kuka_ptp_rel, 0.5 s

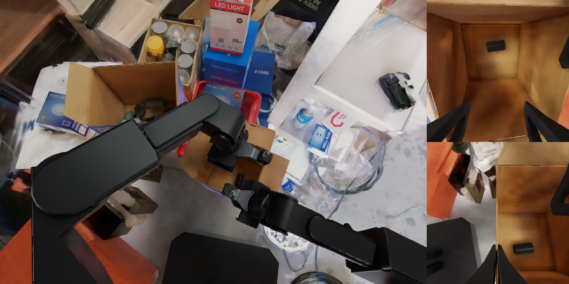R joints -62 25 72 -108 -66 0 64, 388 45 345, 16 60 -78, 97 -24 1, 2. L joints 97 -19 -110 63 95 -63 -69, 486 70 365, -16 -10 -98, -95 27 13, 60. Camera 349 86 976, 27 5 -96, 17 -99 0

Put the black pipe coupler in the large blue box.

R: PTP_REL {A1 6.19, A2 5.90, A3 -1.11, A4 -0.95, A5 3.62, A6 4.99, A7 -10.69}
R: GRIP(0.0)
L: PTP_REL {A1 -0.04, A2 -0.02, A3 -0.08, A4 -0.17, A5 -0.13, A6 -0.21, A7 0.15}
L: GRIP(61.1)
